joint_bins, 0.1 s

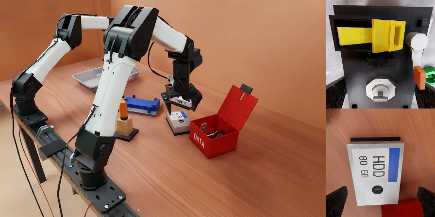R joints 10 121 92 -57 0 -50, 411 -181 69, 7 0 -100, 86 -51 6, 91. L joints 14 151 141 -72 -1 105, 519 393 62, 15 6 -99, -99 -1 -15, 78. Camera -183 -695 521, 60 62 -50, 72 -70 0

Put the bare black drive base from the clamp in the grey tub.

128 128 128 128 128 127 254 128 127 123 132 128 128 103
